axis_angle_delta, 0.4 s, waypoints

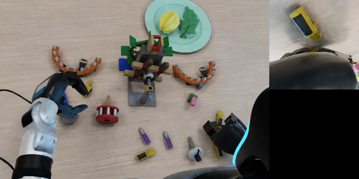R 217 -204 12, 56 -19 -81, 33 95 0, 15, tips -33 75 131, -33 95 124, -59 42 53. L 256 207 113, -2 -86 -52, 100 -1 -3, 25, tips 25 67 118, 25 100 120, 54 44 49. Camera 6 210 728, 41 -20 -89, -6 -98 19

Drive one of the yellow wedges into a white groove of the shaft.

right position: 0.0 0.0 1.0; rotation: 0.14 0.99 0.00 0.4; gripper: 0.0; thumb: 0.0 0.0 0.0; index: 0.0 0.0 0.0
left position: 0.0 0.0 0.0; gripper: 3.1; thumb: 0.0 0.0 0.0
